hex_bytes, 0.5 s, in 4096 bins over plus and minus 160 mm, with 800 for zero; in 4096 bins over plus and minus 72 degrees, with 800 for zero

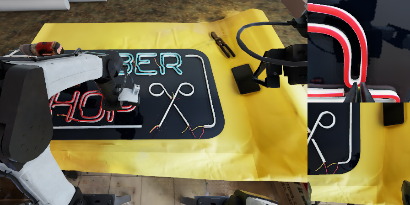R 272 251 216, 0 89 46, 100 0 0, 98. L -157 534 299, 0 100 0, 7 0 -100, 4. Camera 566, -1 86 52, 100 1 0

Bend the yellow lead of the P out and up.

8008008008008008000007C88187937F8907829FFF
